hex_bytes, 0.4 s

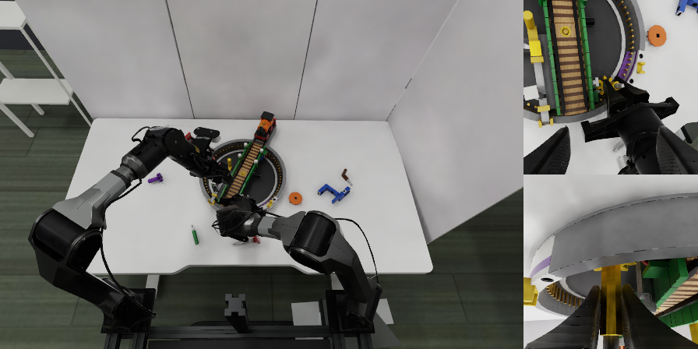R -22 884 414, 20 77 61, -95 0 31, 14. L -97 720 412, 45 89 10, 82 -36 -44, 60. Camera 939, 2 86 51, 100 -3 0

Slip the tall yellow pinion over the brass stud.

80A7FE8237957FB77CFFF80080080080080080064D
